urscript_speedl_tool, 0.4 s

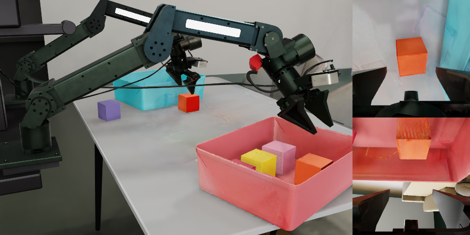R 314 267 765, 48 69 -54, 73 2 68, 74. L 35 323 1363, 22 93 29, -50 -14 85, 85. Camera 415, 0 31 95, 100 0 0

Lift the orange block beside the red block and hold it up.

speedl(in_tool([0.000, 0.000, 0.000, 0.00, 0.00, 0.00]), a=5) # right
rq_move(61) # right
speedl(in_tool([0.001, 0.000, 0.000, 0.00, 0.00, 0.00]), a=5) # left
rq_move(34) # left
